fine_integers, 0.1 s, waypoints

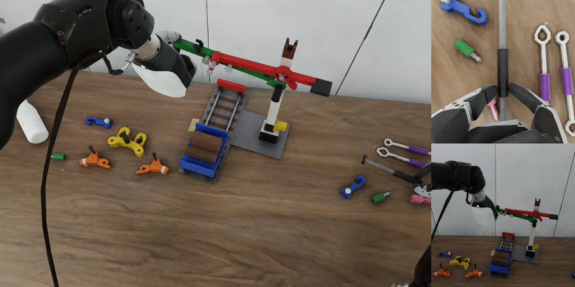R 501 -462 44, 12 22 -97, 93 -36 4, 13, tips -7 139 176, -4 172 170, -12 129 110, -34 125 105, -51 127 109. L 648 88 261, 98 -12 -16, -14 15 -98, 12, tips 50 143 167, 47 176 162, 41 132 105, 62 128 97, 78 128 96. Camera 170 -50 759, 46 6 -88, 12 -99 -1
50090,-46228,4411,-24770,-17055,-3477,1255,-717,13913,17558,-434,17190,17024,-1225,12901,11033,-3407,12509,10500,-5077,12690,10887,64839,8768,26129,-11456,14777,-11215,1240,4976,14278,16675,4699,17561,16213,4074,13184,10531,6221,12832,9713,7780,12785,9576

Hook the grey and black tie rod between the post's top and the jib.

50112,-46383,4763,-24865,-16912,-3599,0,-721,13896,17564,-435,17192,17025,-1225,12901,11033,-3407,12509,10500,-5077,12690,10887,64885,8809,26180,-11491,14764,-11229,0,5025,14110,16731,4688,17523,16203,4074,13184,10531,6221,12832,9712,7780,12785,9576
